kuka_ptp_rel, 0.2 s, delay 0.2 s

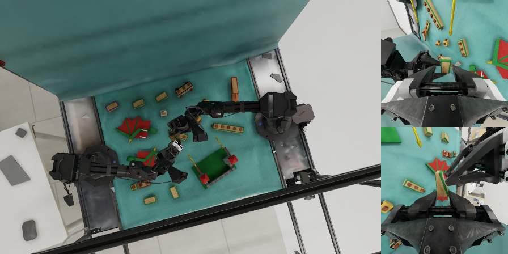R joints -16 11 8 46 41 -140, 46 56 203, -30 67 -68, 0 71 70, 31. L joints -20 -5 23 48 58 20, -3 59 222, 49 -52 -70, -29 67 -69, 49. Camera -94 22 1495, 12 -4 -99, -24 -97 1

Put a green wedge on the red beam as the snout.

R: GRIP(0.0)
L: PTP_REL {A1 0.61, A2 0.62, A3 0.10, A4 0.33, A5 -0.89, A6 -0.24}
L: GRIP(49.1)
